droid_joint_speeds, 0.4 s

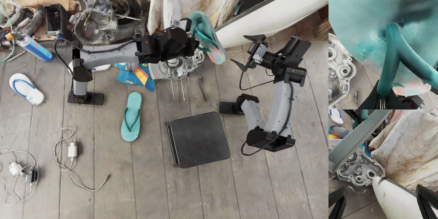R joints -11 40 49 -48 -60 -71, 195 -324 287, 54 78 -31, 78 -31 55, 97. L joints -76 120 117 -24 -22 -58, 205 -137 292, 56 -72 -42, -35 -66 66, 5. Camera -204 -29 890, 19 1 -98, 7 -100 0

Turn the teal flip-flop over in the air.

[0.11, -0.29, -0.36, 0.67, 0.18, -0.16, 0.00, -0.15, 0.33, 0.54, -0.38, -0.62, -0.54, 1.00]
